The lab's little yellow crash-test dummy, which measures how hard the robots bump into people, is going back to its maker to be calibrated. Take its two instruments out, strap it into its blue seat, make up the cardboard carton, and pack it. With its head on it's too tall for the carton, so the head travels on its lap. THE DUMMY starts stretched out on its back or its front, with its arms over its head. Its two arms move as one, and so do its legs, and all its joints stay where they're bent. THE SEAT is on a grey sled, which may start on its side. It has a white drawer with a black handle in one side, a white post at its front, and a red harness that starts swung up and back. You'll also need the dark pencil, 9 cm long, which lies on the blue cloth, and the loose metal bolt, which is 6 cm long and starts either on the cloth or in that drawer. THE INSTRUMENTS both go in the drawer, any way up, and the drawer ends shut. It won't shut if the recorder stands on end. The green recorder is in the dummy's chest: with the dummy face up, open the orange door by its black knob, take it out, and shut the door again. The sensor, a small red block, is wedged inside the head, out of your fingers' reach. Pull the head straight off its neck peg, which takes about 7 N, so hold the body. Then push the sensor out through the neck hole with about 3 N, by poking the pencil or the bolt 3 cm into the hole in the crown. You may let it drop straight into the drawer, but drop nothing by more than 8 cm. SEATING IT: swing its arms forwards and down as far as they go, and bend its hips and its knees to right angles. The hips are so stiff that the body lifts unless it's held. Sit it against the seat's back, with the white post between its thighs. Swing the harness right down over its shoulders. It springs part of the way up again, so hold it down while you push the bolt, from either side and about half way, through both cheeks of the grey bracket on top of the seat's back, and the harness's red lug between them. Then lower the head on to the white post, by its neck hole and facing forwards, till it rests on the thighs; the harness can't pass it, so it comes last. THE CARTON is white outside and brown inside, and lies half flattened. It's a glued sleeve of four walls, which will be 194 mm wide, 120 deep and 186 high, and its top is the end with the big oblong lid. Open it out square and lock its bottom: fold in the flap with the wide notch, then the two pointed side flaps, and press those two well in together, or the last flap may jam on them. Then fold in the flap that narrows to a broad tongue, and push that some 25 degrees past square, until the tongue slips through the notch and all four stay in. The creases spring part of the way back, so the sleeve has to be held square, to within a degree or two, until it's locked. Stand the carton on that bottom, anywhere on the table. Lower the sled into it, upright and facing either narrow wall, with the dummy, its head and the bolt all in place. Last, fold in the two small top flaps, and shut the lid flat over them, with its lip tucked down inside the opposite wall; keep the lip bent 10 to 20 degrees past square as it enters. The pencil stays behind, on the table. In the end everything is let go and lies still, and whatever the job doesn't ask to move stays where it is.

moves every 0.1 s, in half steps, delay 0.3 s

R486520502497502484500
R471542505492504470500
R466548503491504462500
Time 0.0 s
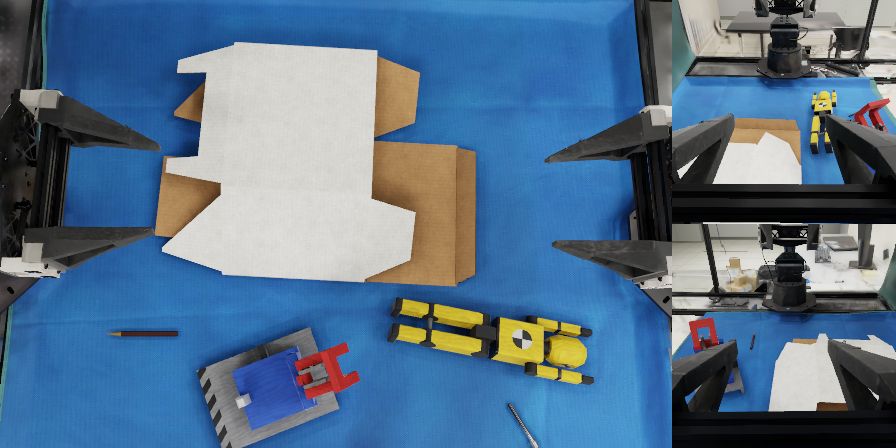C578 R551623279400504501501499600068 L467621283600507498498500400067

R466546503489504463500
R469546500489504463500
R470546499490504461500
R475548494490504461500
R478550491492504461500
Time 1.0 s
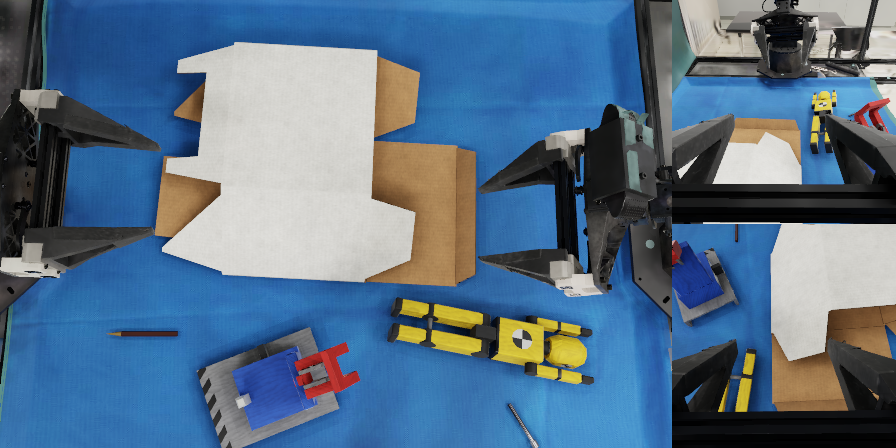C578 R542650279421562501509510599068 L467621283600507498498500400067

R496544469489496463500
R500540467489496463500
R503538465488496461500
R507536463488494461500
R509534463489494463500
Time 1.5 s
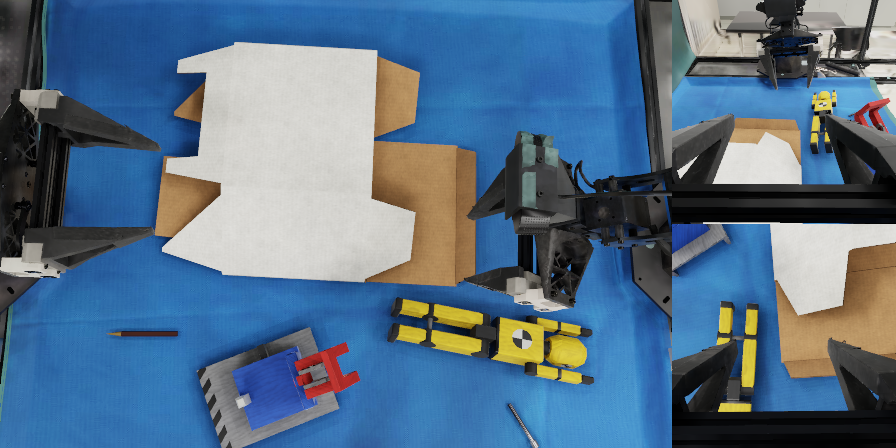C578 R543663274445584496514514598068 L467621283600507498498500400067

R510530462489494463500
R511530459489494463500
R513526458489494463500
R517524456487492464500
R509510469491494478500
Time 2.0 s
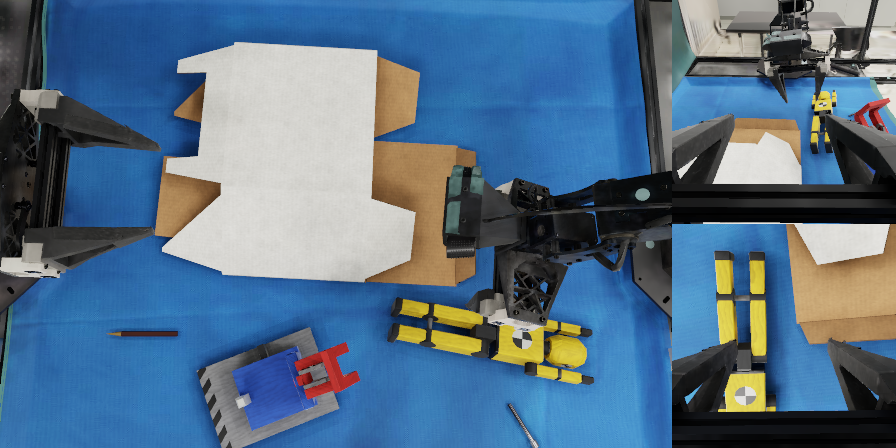C578 R546672269472595488517517597068 L467621283600507498498500400067

R507504472490494480500
R508504471490494480500
R510504471490494480500
R505498478495496489500
R503496479496496491500
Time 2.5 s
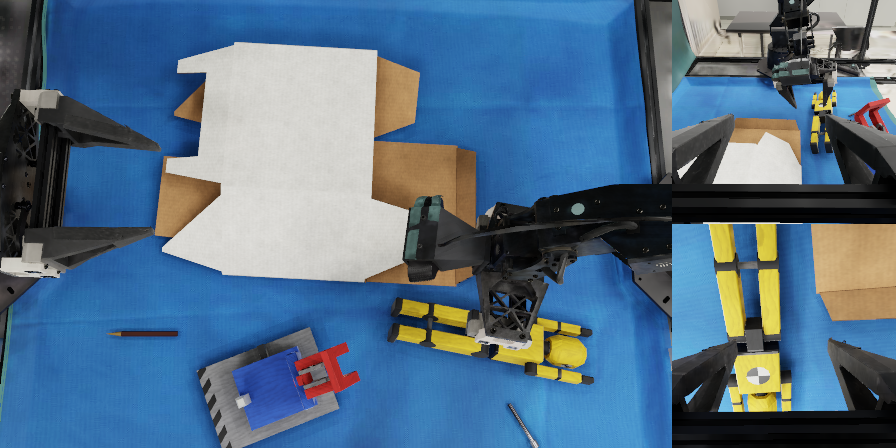C578 R550679262499598480519520596068 L467621283600507498498500400067

R503494479494496492500
R503494479493496490500
R503492479493496490500
R503494479495494489500
R504492480494494492500
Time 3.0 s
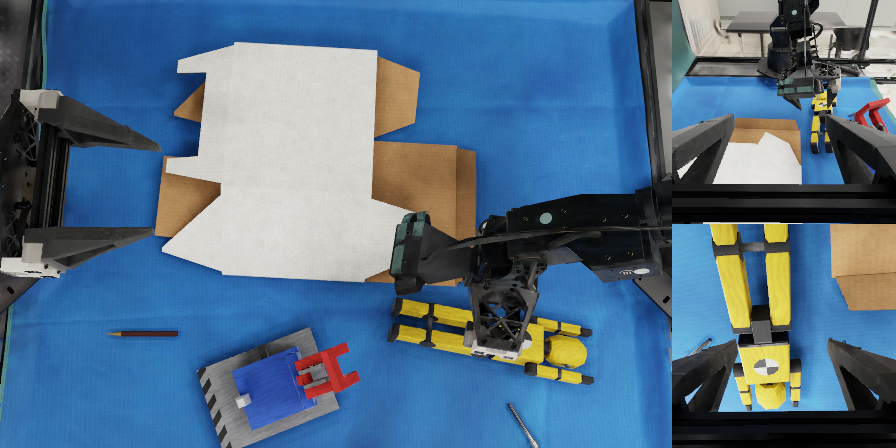C578 R552682259511597477521521596068 L467621283600507498498500400067

R501490484496496497500
R497488488
R496486491
R496486491
R496486491
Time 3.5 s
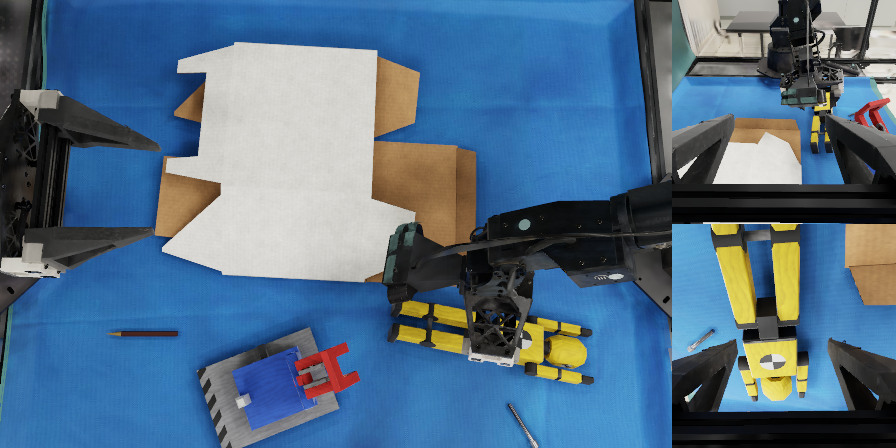C578 R553683257518595475521521595068 L467622283600507498498500400067

R494484492
R497486493
R496488495
R496490497
R497492499
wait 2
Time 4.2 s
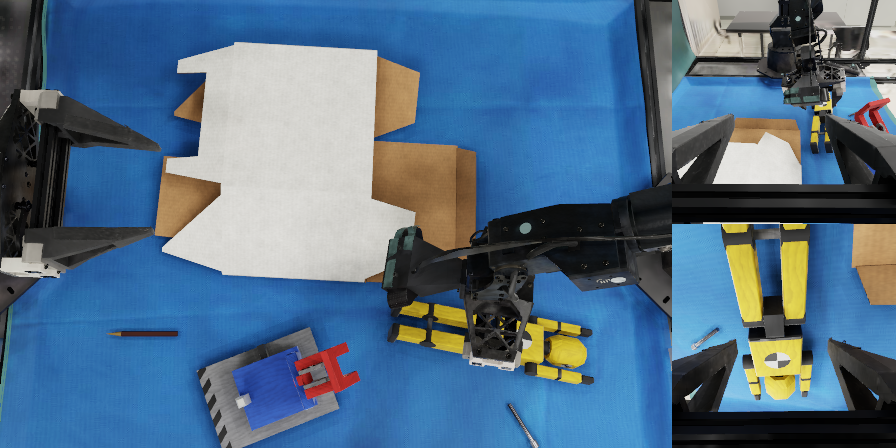C578 R553682256518595475520522596068 L467622283600507498498500400067

hold
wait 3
R492518493497496504500
R485532487495494504500
R485536487497494504500
R495540489
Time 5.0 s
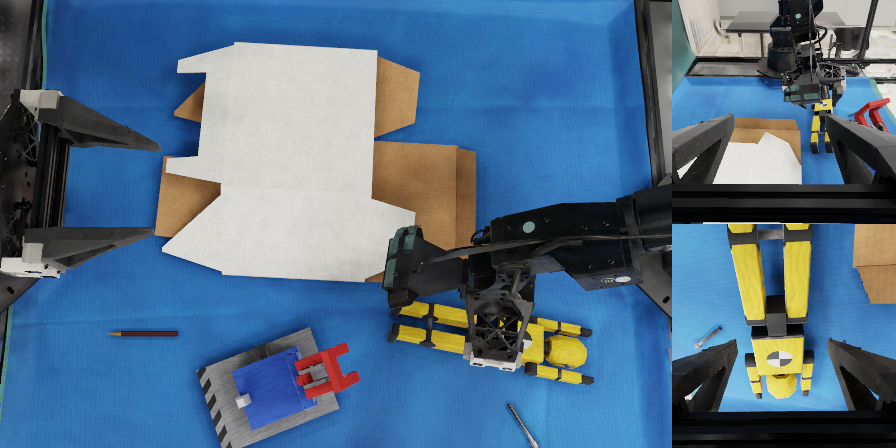C578 R552681256516595474519523595068 L467622283600507498498500400067

R498536492
R503534492
R506528495
R510528497
R513530496
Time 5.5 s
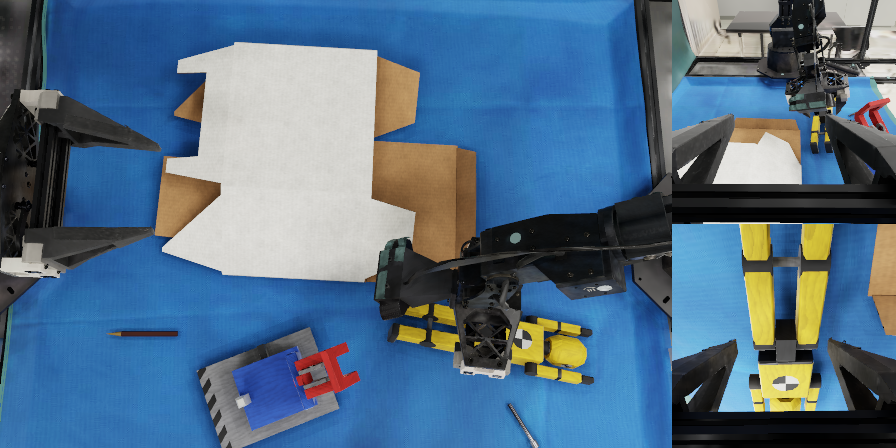C578 R550686254513595473516525596068 L467622283600507498498500400067

R514532498
R516532497
R514528498
R513522498
R513518500
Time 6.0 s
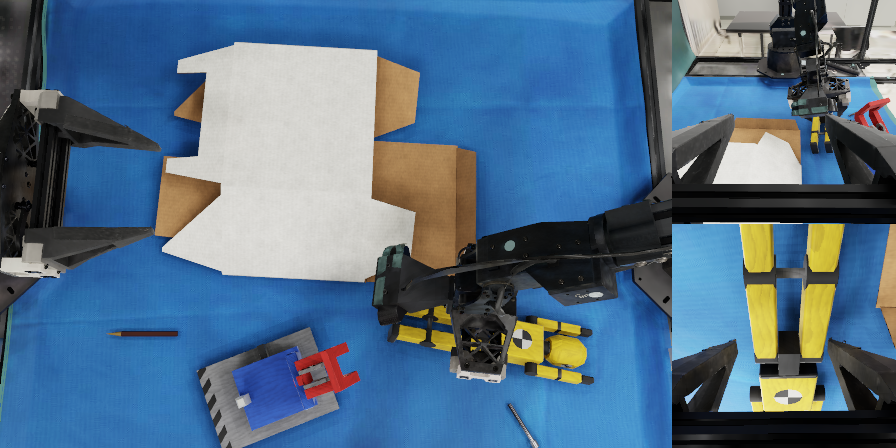C578 R549690252513595473516525595068 L467622283600507498498500400067

R512516503
R512516503
R514516502
R514516502
R510512502
R505506502
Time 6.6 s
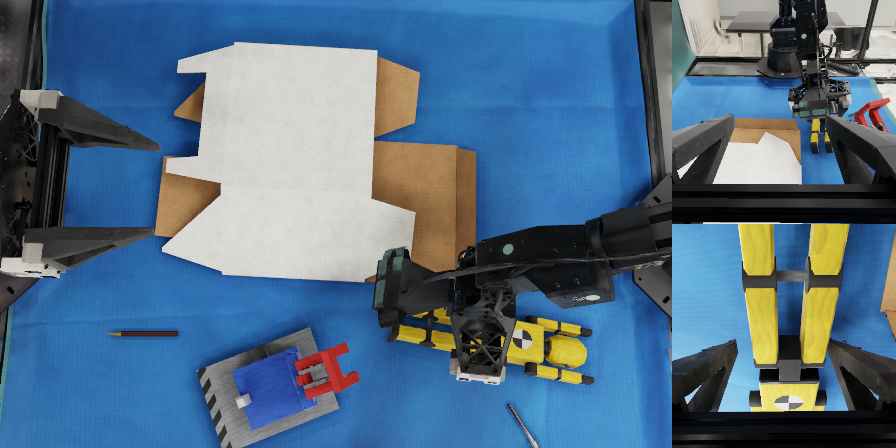C578 R550691252513595473516525596068 L467622283600507498498500400067

R503504501
hold
hold
hold
hold
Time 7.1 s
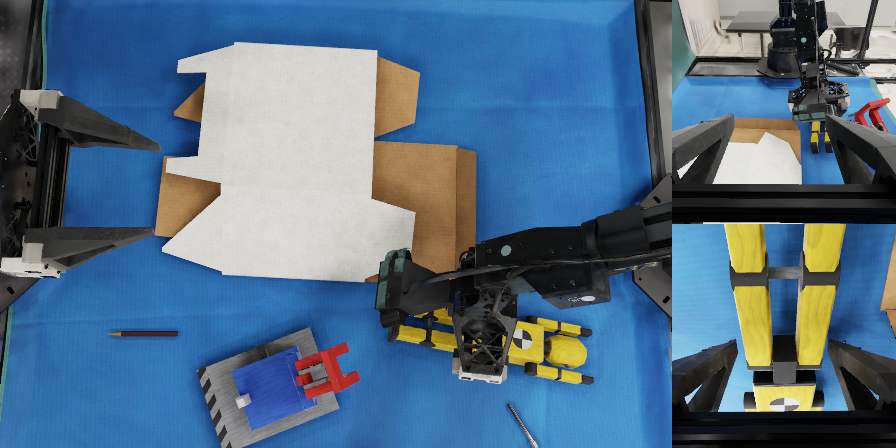C578 R551692252515595473516524596068 L467622283600507498498500400067

R500500500498500501460
R500500500498500501460
R498500501500502500460
R500500500500502500460
R499500503500502500460
R499500503500502500460
R498498501
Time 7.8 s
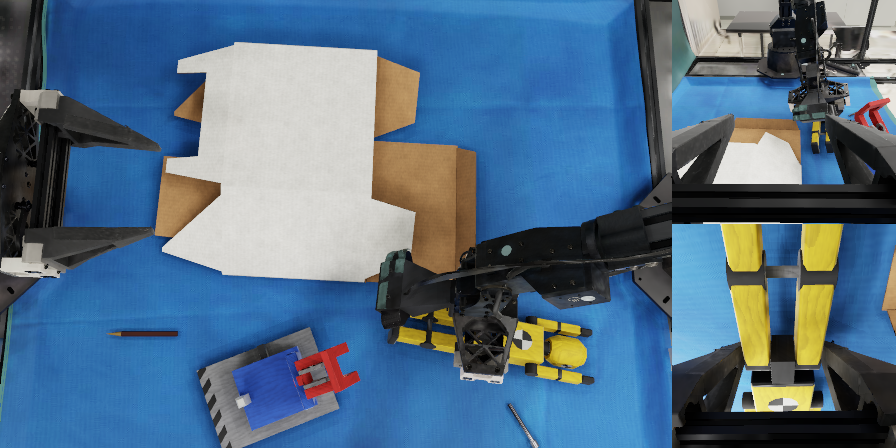C578 R551693252515595473515525596052 L467622283600507498498500400067

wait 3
R497478504
R499462507
R491444509
R480432510499498507490
R461442512500502522490 L512498501
R445452515500504536490 L521496503
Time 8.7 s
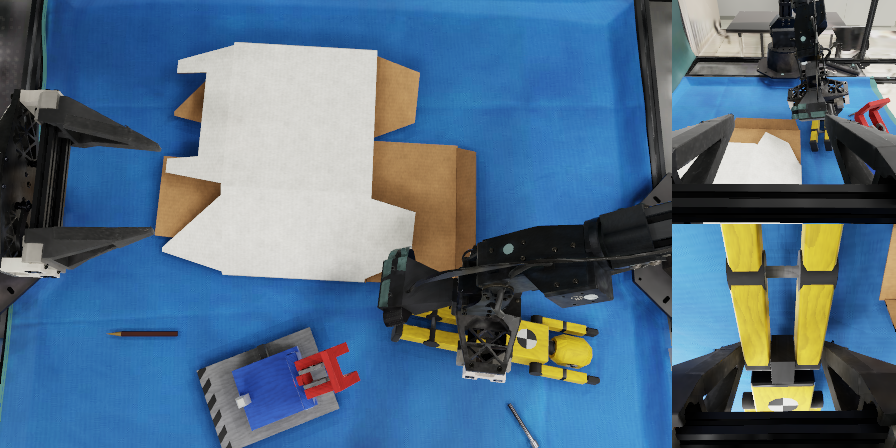C578 R553690253518595473517524596052 L467622283600507498498500400067

R436456515500504547490 L530490503497498499500
R440458518501504548490 L534486506
R443456516504504549490 L536488505
R446454517504504549490 L536488505
R449448518504502549490 L538490504
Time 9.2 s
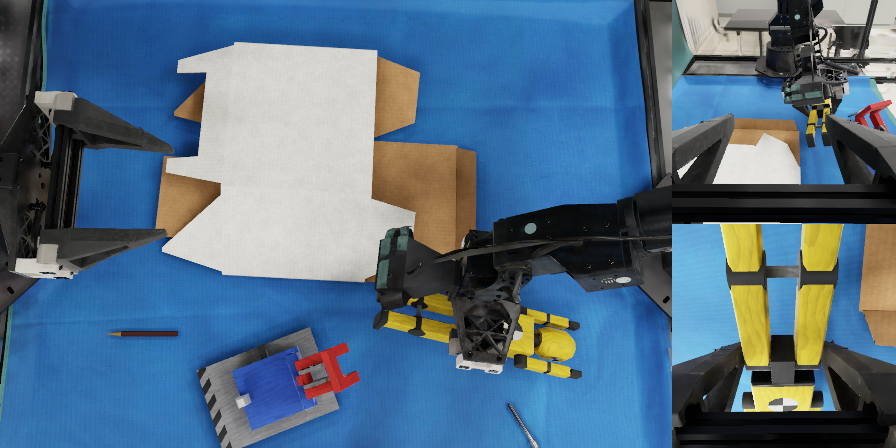C578 R543682256496596473514527595052 L471622283600508498498499400067

R451444519504504549490 L538488504501500497500
R457442521506506550490 L537488502
R459438520506506550490 L538490504503500496500
R463438520508504549490 L538490504502502495500
R468436520508504549490 L539490503
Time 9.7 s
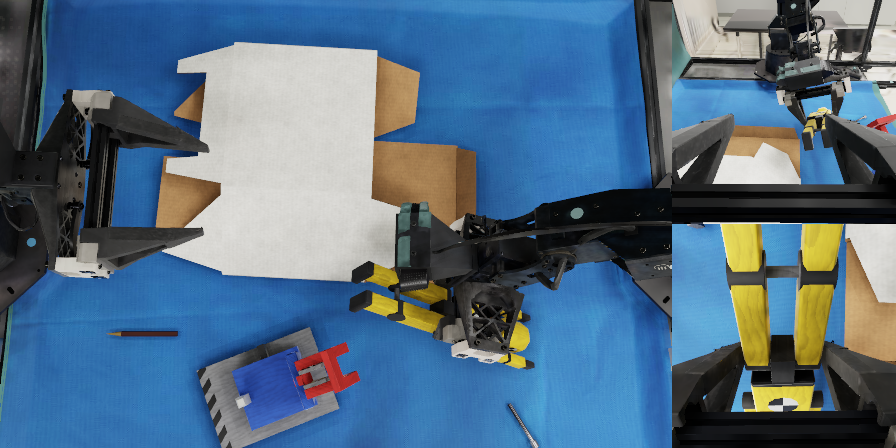C578 R534674260463590477509528596052 L479622282600508498498499400067

R470434521510506548490 L539492503503502496500
R473432522511508550490 L540490501502502495500
R476432520513508549490 L540492501502502495500
R479432517515506549490 L542492500502504495500
R484430517515506549490 L542492500502504495500
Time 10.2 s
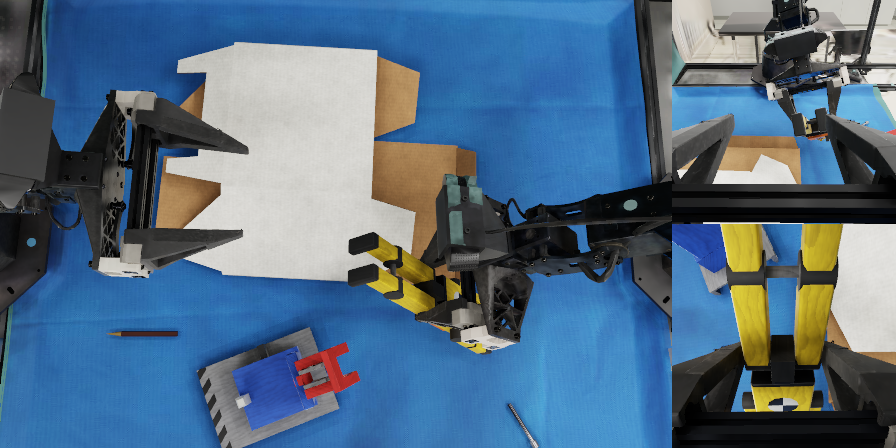C578 R528664265434574485505524597052 L487622282600507496495501400067

R487430520516508548490 L540496501502504495500
R489428519515510546490 L542496500502506495500
R493430521513514545490 L542496500500506496500
R496430520513514545490 L540498501500506496500
R496428520517512545490 L541500498499506494500
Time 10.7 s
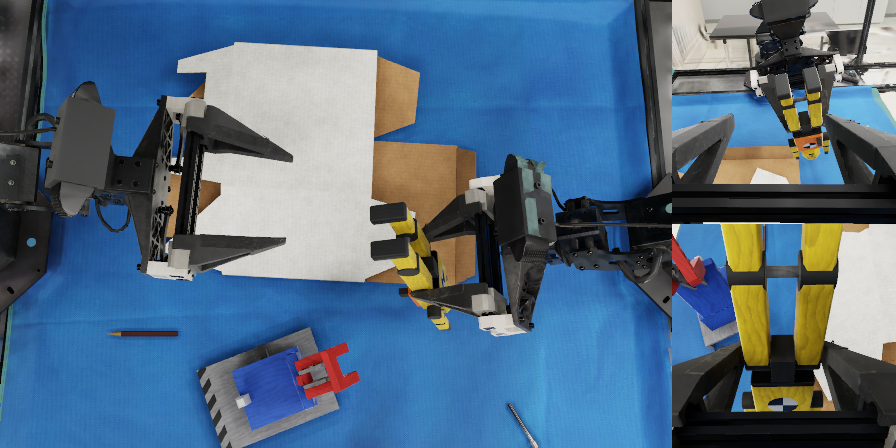C578 R525653270413550497504514599052 L497625280599507491491503400067

R499424516518512547490 L541500498499506494500
R500426513519512544490 L540500501499506494500
R500426509518512542490 L538500501499506494500
R500432504516510537490 L532496502497504495500
R499442498513508531490 L526496503497502495500
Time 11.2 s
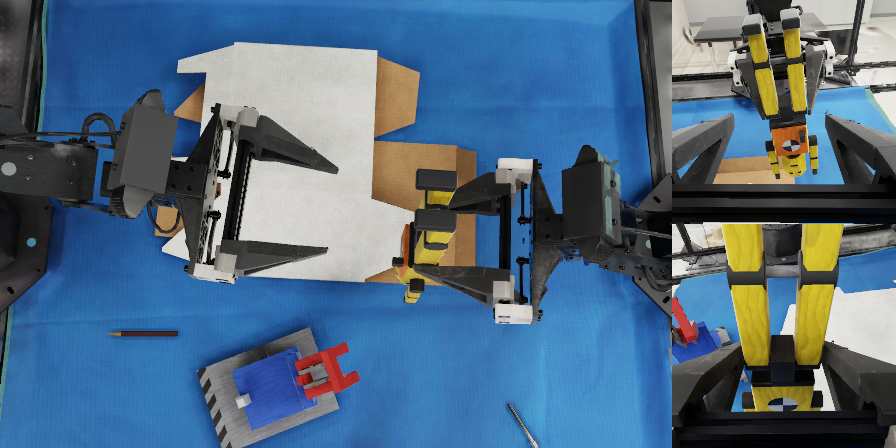C578 R525640276403521511513507599052 L506629279599506485485502401067

R499454494512504525490 L520490504499502494500
R498462492510504520490 L514488506499502494500
R497472493510502515490 L512488506
R497476490509502514490 L510486506
R497476488508500512490 L510484506497500495500
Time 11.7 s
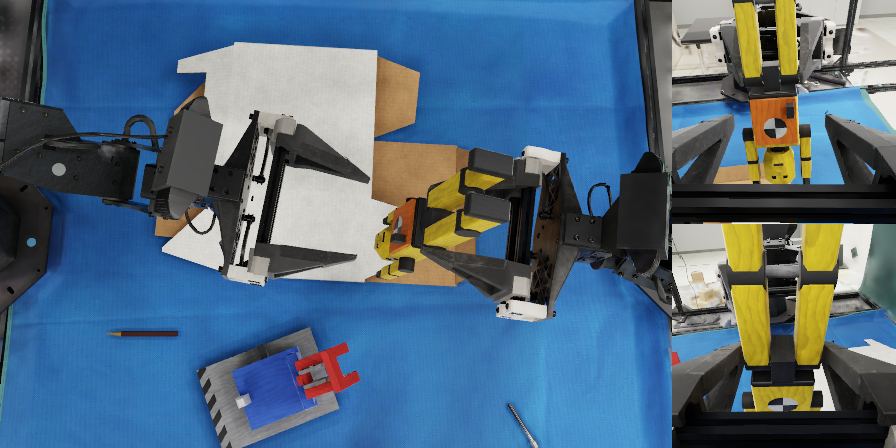C578 R525630277402499519519502598052 L511632278598506481481502402067

R497478488508500512490 L510484506
R495476489506500513490 L509486505
R495480489507500510490 L505484506
R494486487505498506490 L503480505
R494488487504498505490 L501478506
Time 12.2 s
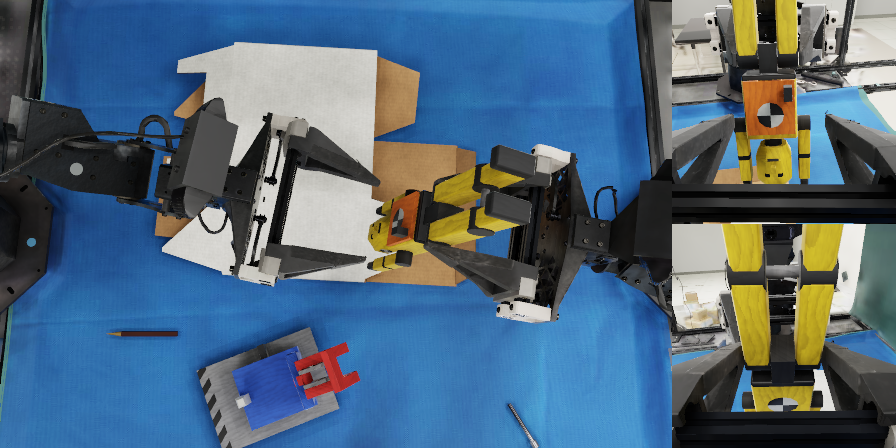C578 R526626278403491522522501598052 L514633278598505480480501402067

R494490487 L499480507
R495490489 L500478504
R492490488 L500478504
R493490490 L500478504
R495490494 L497486504
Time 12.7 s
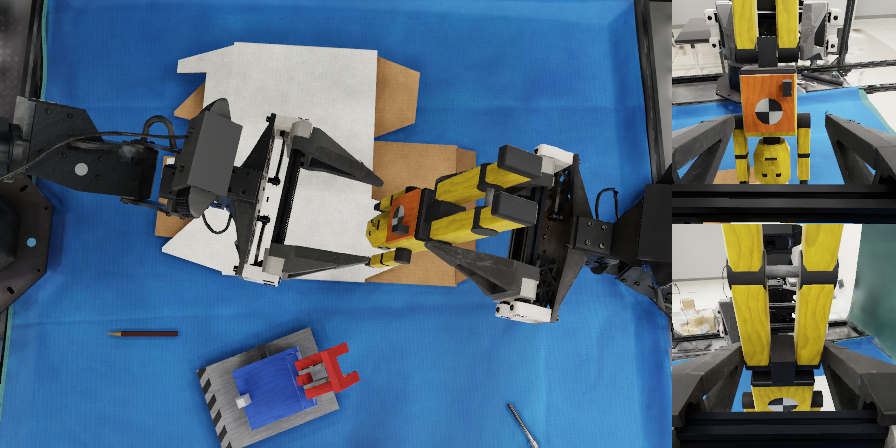C578 R526625277403489522522500597052 L514633278598505480480501402067

R498494496 L498490505
R499496498 L499492503
L499496503
hold
hold
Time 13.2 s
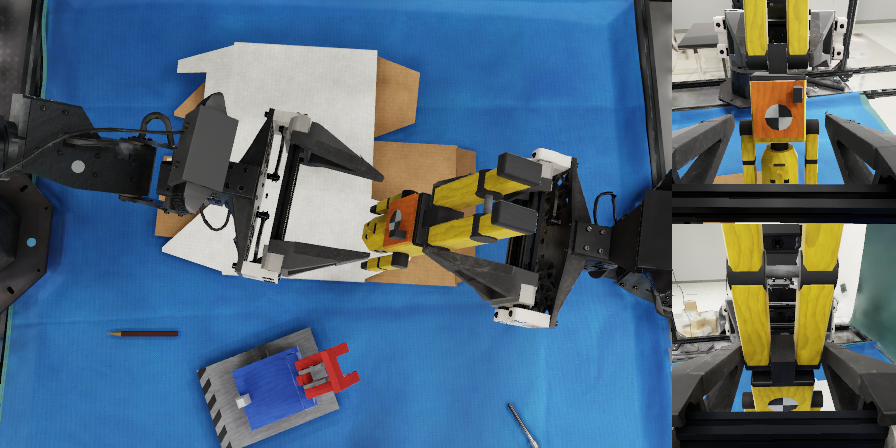C578 R525624276403487521521499598052 L514631279598503481481501402067

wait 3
L521506497498500496500
L536508492497498493500
L541514489497498493500
L537512484
L532510483
L526508485
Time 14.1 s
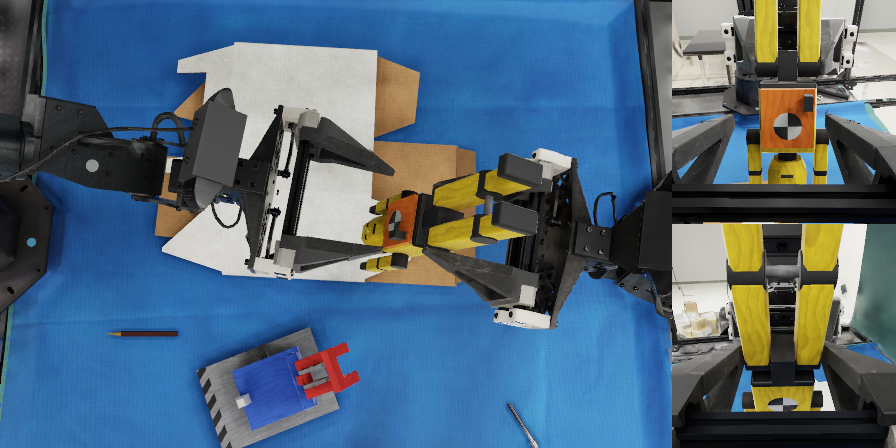C578 R525624276403487521521499598052 L517631280598500483483500402067

L518508487
L516508488
L517508485
L519508484
L519506484
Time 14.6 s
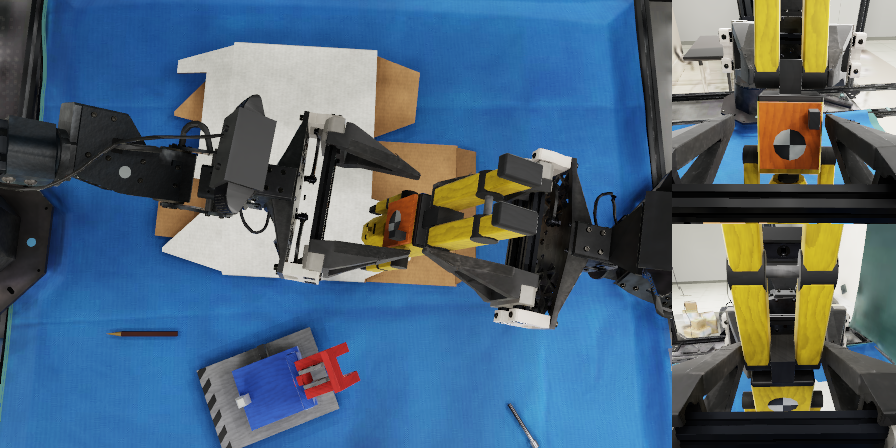C578 R525624276403487521521499598052 L523631279599498483483499401067

L515510486
L510510489
L505510487
L503508488
L501506488
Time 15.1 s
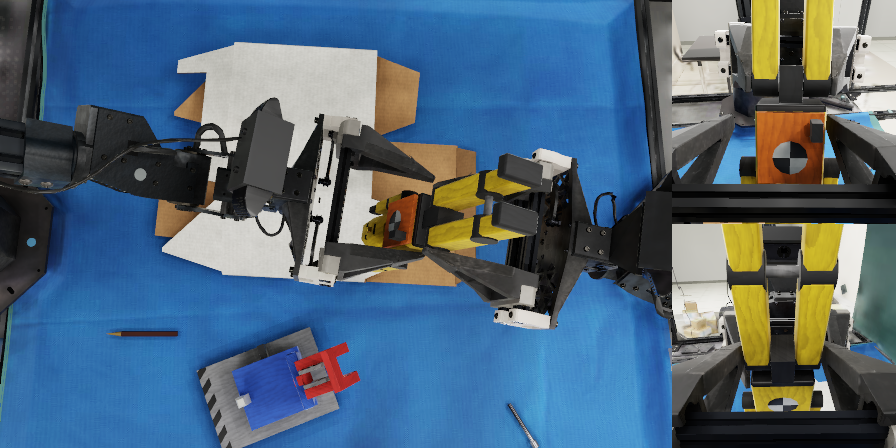C578 R525624276403487521521499598052 L526631278599498483483499401067

L502504490
L501504493
hold
hold
hold
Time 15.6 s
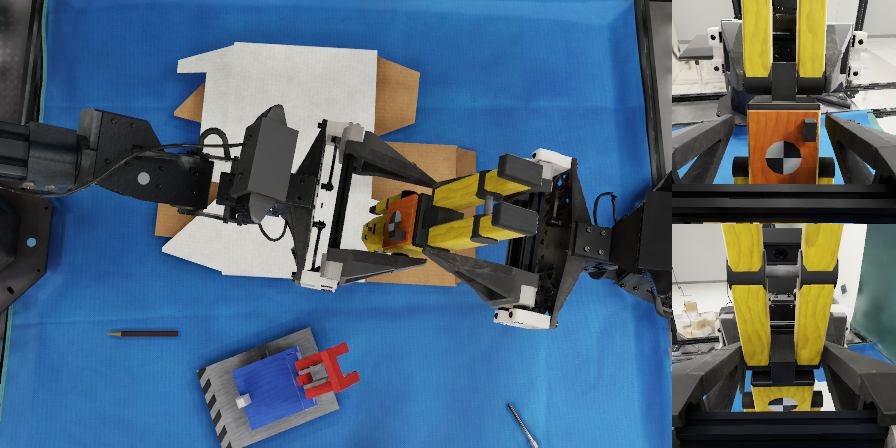C578 R525624276403487521521499598052 L526632277598498482482500402067

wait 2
L500502500498498501460
L500502500498498501460
L500500500500500500460
L501500502500500500460
L499502503500500500460
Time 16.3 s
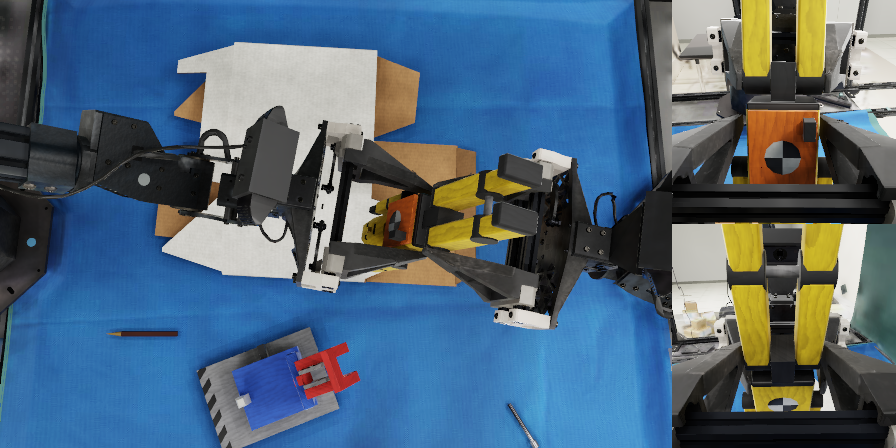C578 R525624276403487521521499598052 L526632276598499482482500402047

L499502503500500500460
hold
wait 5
R500500500500498500515
R500500500500498500515
R500498500498500501513
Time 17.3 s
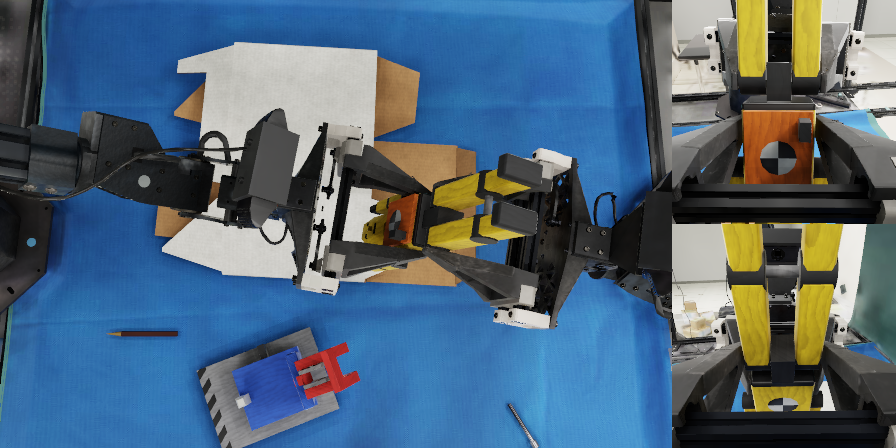C578 R525624276403487521522499598052 L526632276598498482482500402048

R500502504
R500502504
hold
hold
L500496500
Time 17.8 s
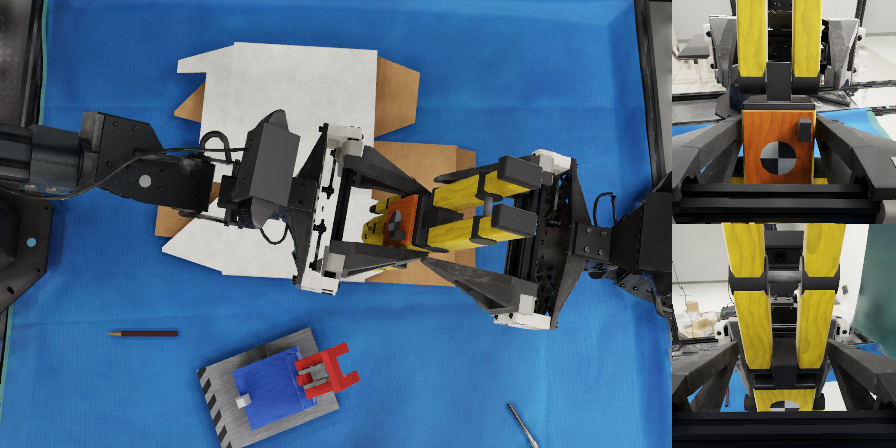C578 R525624276403487520521499598066 L526633276598499482482500402048

L499496498
R522504496
R542508491 L499496498
R559510485502498499500
R563514483503496496500
R550532476507488488489
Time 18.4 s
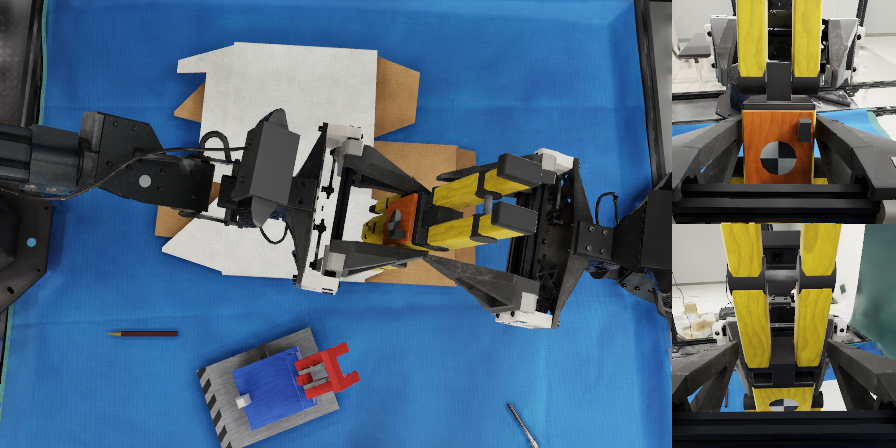C578 R528624276403487522522500598066 L526633277598499482482500402048

R535550467510478480489 L499496498
R514558455513472472481
R502558448515470471486
R489556441516470468480 L499496498
R484554439516470468487
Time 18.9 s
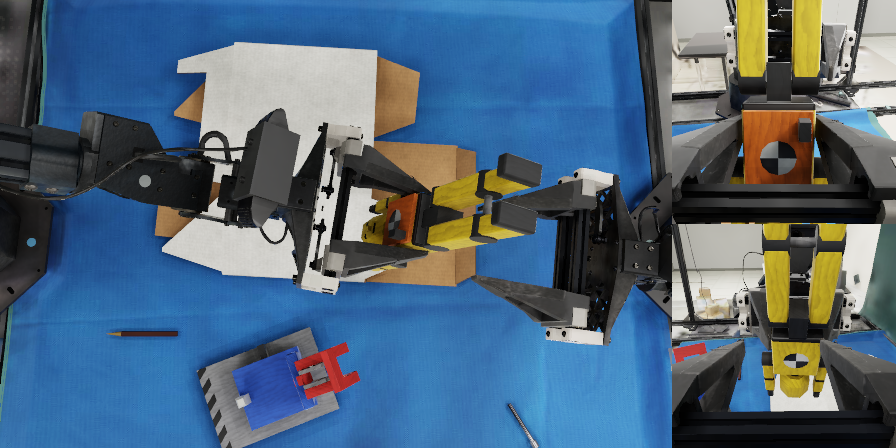C578 R536630269401495510511495599050 L526633277598499482482500402048

R475550434516470468493
R470548434516472468500 L501496497
R470542434516472468500
R470542434516472468500
R473542435516472468500
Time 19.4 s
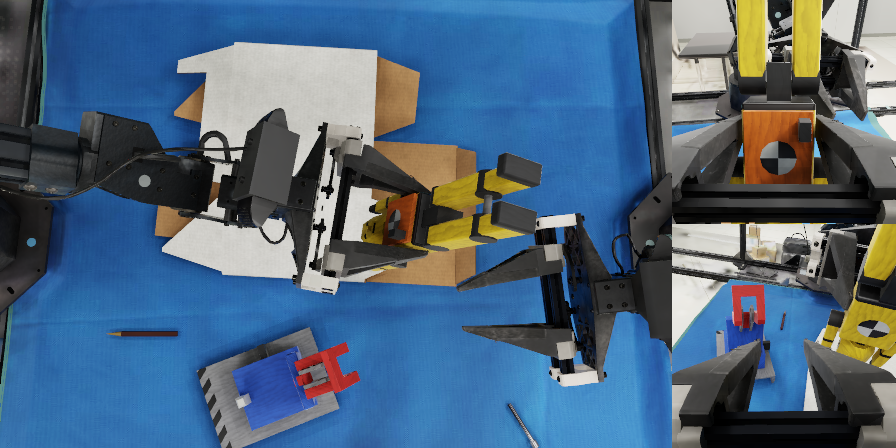C578 R534640256402516490488487598031 L526633277598499482482500402048

R475540434514472469500
R481542434514474469500
R484538434514474469500 L501496497
R494534436512476470500 L527516500503498510490
R500528440511478472500 L552532502507494519490
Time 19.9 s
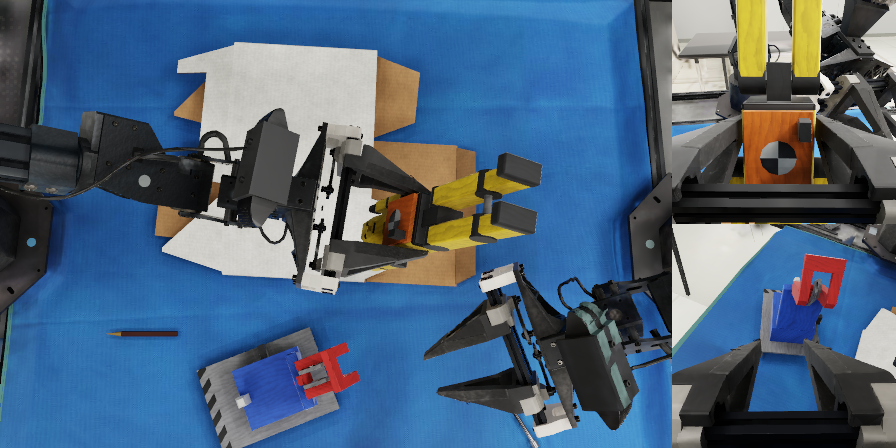C578 R528651241414543472462483591031 L526633277598499482482500402048

R503524447509480478500 L566542504510492524490
R505524446509480478500 L572550497509494529490
R511522444511480477500 L571556495510494531490
R511516450510482480500 L562550495509494527490
R515518448512480479500 L561554493509494529490
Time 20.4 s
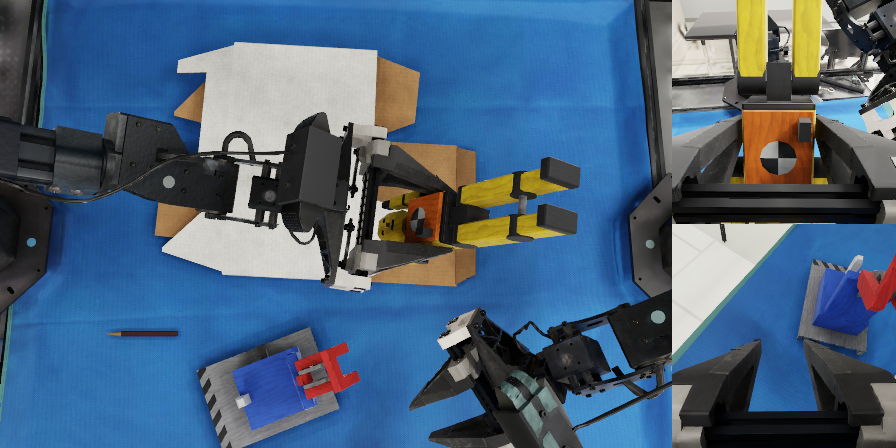C578 R527658229430562464445486582031 L535638278598512487487502401048

R520520446511478477500 L564558489509496531490
R519516456508482480500 L549546487508498525490
R525516450510482480500 L546550485507498528490
R529518446513478476500 L549556481508498534490
R524510457511482481500 L537546484506500526490
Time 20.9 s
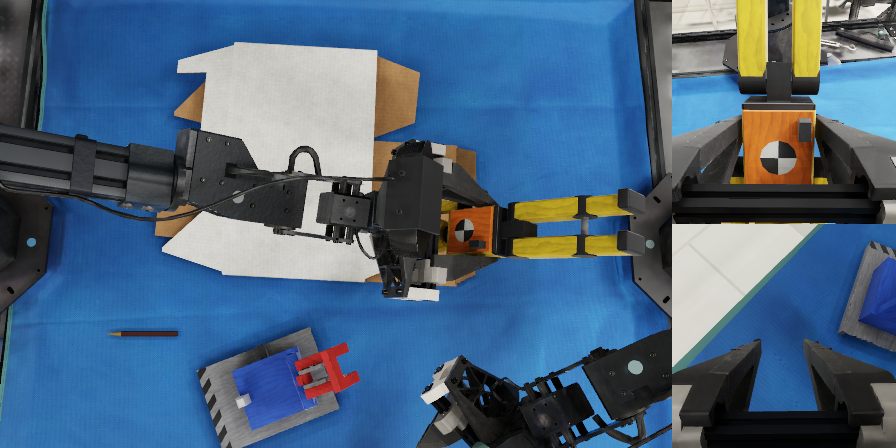C578 R530663219448576461432490572031 L548650277594535493490506401048

R528510457513482480500 L532546478507502528490
R534514455518480478500 L533550473507502532490
R528508466515486484500 L530562466506504539490
R517500481505492493500 L523566460505506542490
R504494494 L512562452505508542490
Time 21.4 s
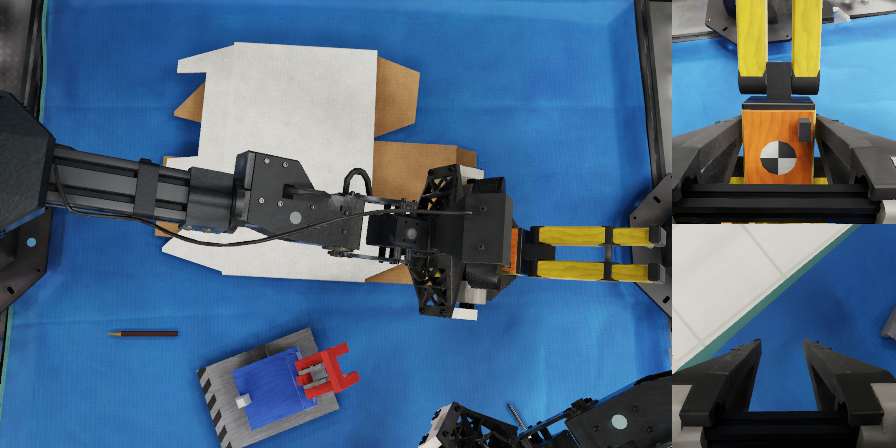C578 R535667210466587464422495562031 L555661274583556496490509401048

R499492498 L505558451505510542490
R499490498 L495554449504512540490
R500492500 L488550448504512540490
R500490500 L478546446504514540490
R498492501 L473540444503516539490
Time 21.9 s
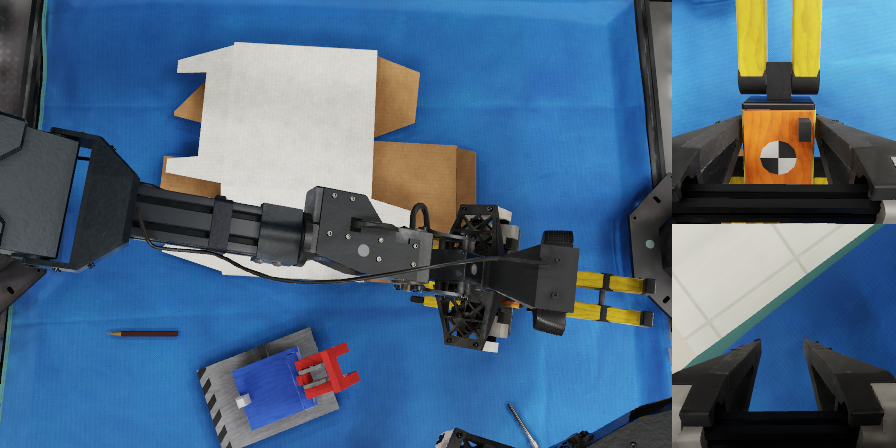C578 R537668207471589466420496559031 L557676265560580495482507402048

R499494503 L481522465501512526490
R497492499 L481516469501512521490
R498494501 L478514473501512520490
R498494501 L479516475501510520490
R498494501 L487518482500506513490
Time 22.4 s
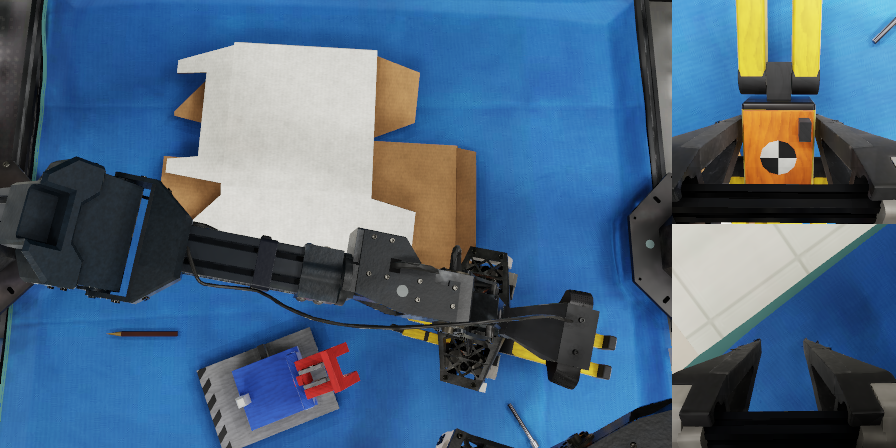C578 R538668207471589465419497559031 L551686254536593492471502404048

R500494500 L493518486501504506490
R500496500 L498516492
L501510497
L502510499
L500514500
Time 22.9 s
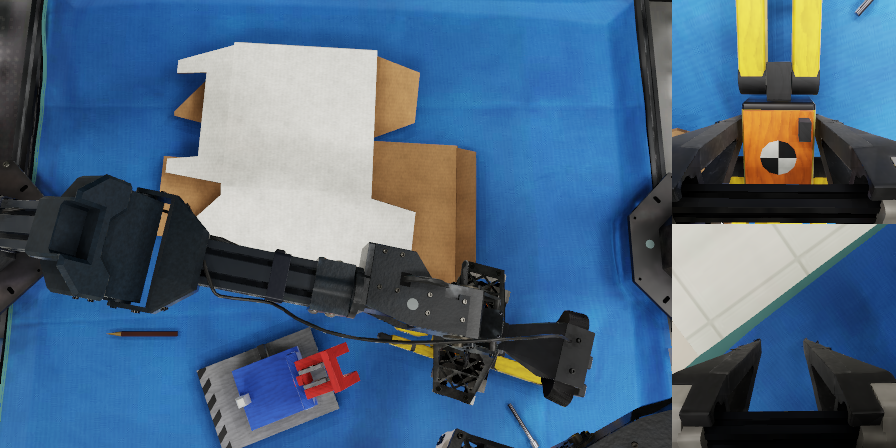C578 R537668207471589465419497559031 L548691251526596490468499405048

L498520501
L498520501
L496520500
L497514499
L497510499
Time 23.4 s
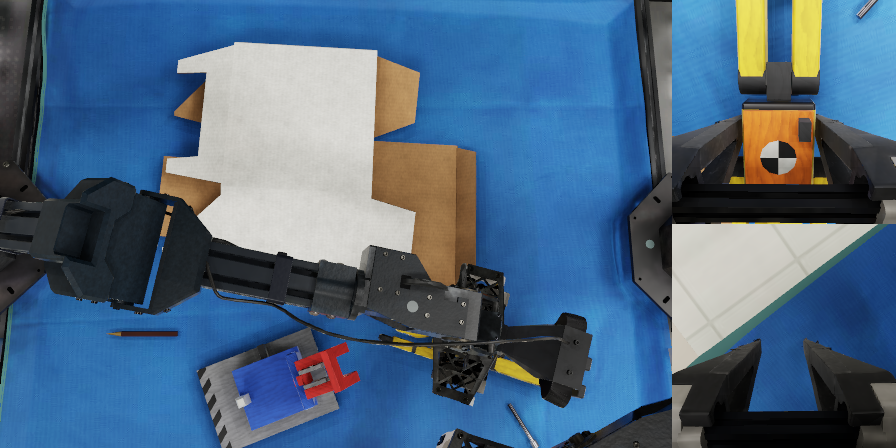C578 R537667207470589465419497559031 L549693251527596490468500405048

L497504499
hold
hold
hold
L500504500
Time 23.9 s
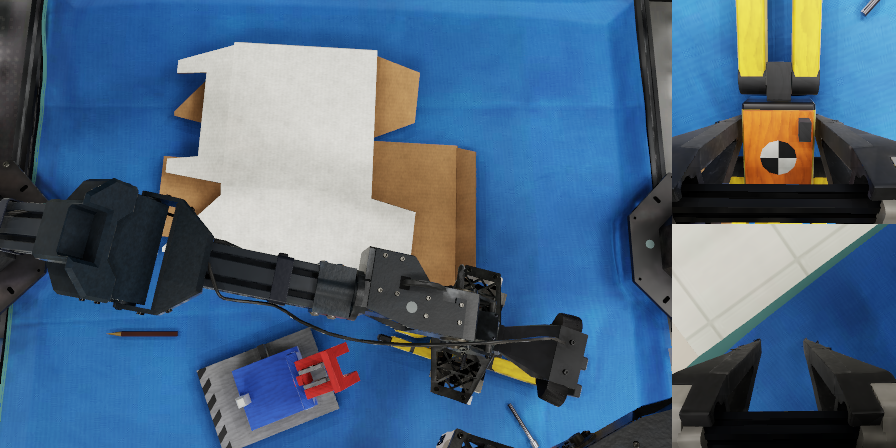C578 R537667207470589465419497559031 L548695251527596490467500405048

L500504500
L497506499501502502517
L499504498501502502517
L498504501501500502514
L501504502
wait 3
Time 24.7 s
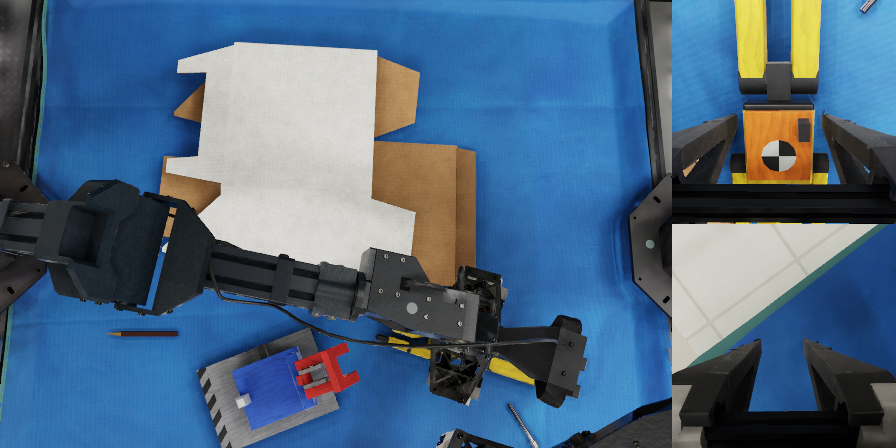C578 R537667207470589465419497559031 L548695251526596490467500406063

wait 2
L495482503
L488460503
L485442505497502499500
L486428507
R503516512512496492500 L476432518492514497489
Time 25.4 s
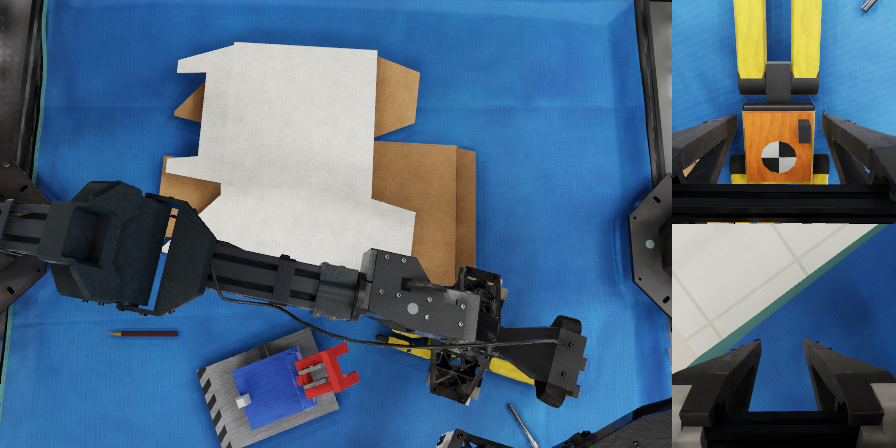C578 R537667207470589465419497559031 L547696251525596491467500406063

R508534525526492485500 L466446530487522500489
R508544534532490480500 L457454550482524500482
R509552538536490478500 L452456561481522498488
R508548540536492478500 L445458562482522495482
R508544540536492478500 L441460557482522495488
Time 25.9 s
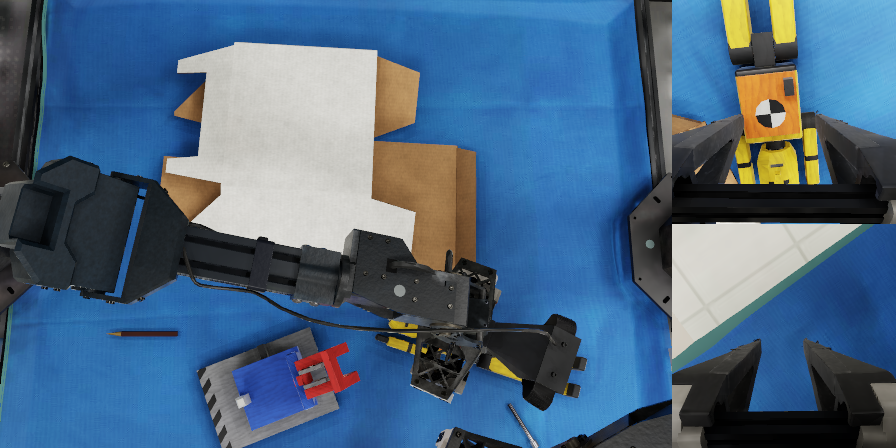C578 R539670210477594474416495555031 L541686253522596482454494412047

R508540540536494478500 L434466547482522495493
R509538542536494478500 L429468541483520493500
R509534542537494480500 L423474533485520492500
R509530542537494480500 L418478524485522492500
R509526542537494480500 L415482512484522490500
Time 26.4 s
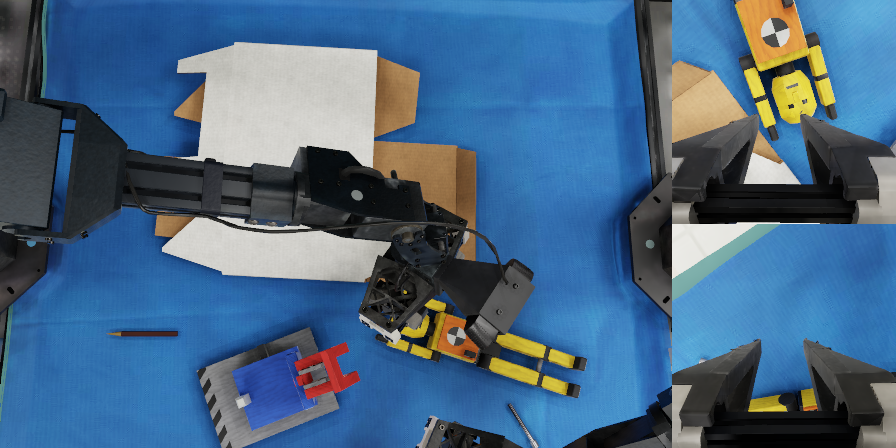C578 R541678219493600498412494547031 L528680264519592466436486424030

R509524542537494480500 L411486505484522490500
R508518540538494482500 L411490494486520489500
R510516539538494482500 L412494489486520489500
R510510524527494487500 L438498492490512494500
R511508523527494487500 L438504488489512492500
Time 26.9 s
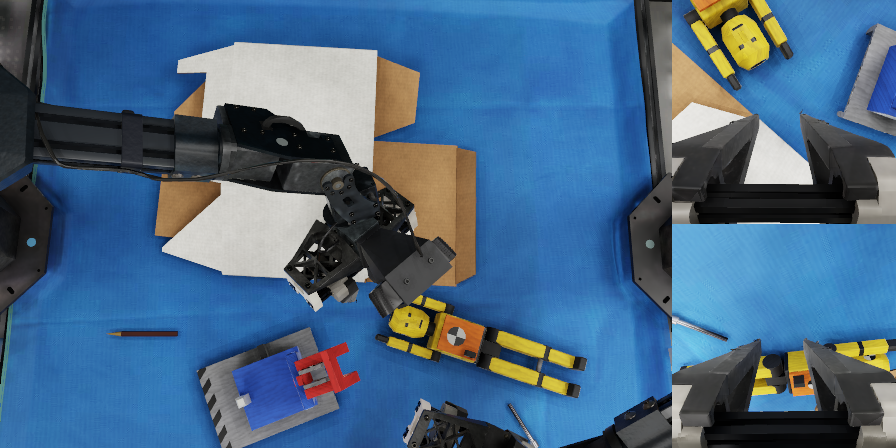C578 R542682229506597524409495542031 L510677266519587454421486441030

R511508528531494485500 L430506483490514489500
R511508523527496487500 L439506485492510493500
R510506520527496487500 L443508483492510493500
R510504520527494487500 L441512480491512491500
R509504518525494488500 L443512479491510491500
